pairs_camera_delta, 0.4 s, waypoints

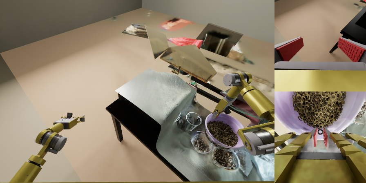R 540 173 908, 0 68 73, -86 37 -34, 15. L -425 178 928, -1 -7 100, 100 1 1, 83. Base. Camera 927, 0 -68 -73

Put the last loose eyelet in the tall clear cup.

R: position x=-59 y=-15 z=-8 rotation rx=-0.4 ry=-4.5 rz=-5.3 grip=-6 | L: position x=+0 y=+0 z=+0 rotation rx=+0.1 ry=+0.0 rz=-0.1 | base forward=+0 left=+0 turn_left=-0.2
